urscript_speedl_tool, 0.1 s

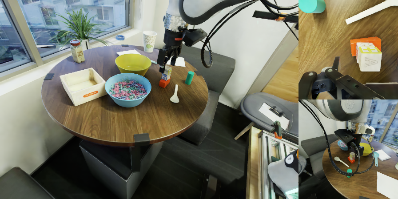R 111 315 573, 0 100 0, -61 0 -80, 88. Camera 394, 6 66 75, 100 -10 0

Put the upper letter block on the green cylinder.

speedl(in_tool([0.000, 0.000, 0.000, 0.00, 0.00, 0.00]), a=5)
rq_move(116)
